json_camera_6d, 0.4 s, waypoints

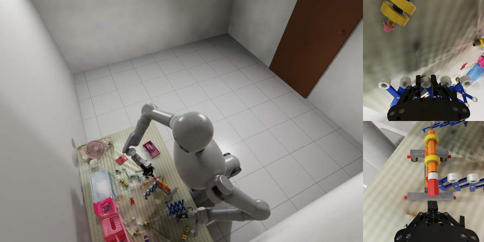R -225 424 1539, 61 76 23, -60 63 -50, 0. L -16 677 1433, -57 34 75, -78 4 -62, 18. Camera 1615, 0 -61 -79
{"right": {"position": [-0.225, 0.424, 1.539], "rotation": [0.525, -0.160, -0.836, -0.598, 0.629, -0.497], "gripper": 0.000}, "left": {"position": [-0.016, 0.677, 1.433], "rotation": [0.240, 0.941, -0.240, -0.785, 0.042, -0.619], "gripper": 0.018}}

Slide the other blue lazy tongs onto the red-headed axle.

{"right": {"position": [-0.226, 0.424, 1.539], "rotation": [0.525, -0.161, -0.836, -0.599, 0.628, -0.497], "gripper": 0.000}, "left": {"position": [-0.022, 0.669, 1.426], "rotation": [0.047, 0.960, -0.275, -0.676, -0.172, -0.717], "gripper": 0.000}}
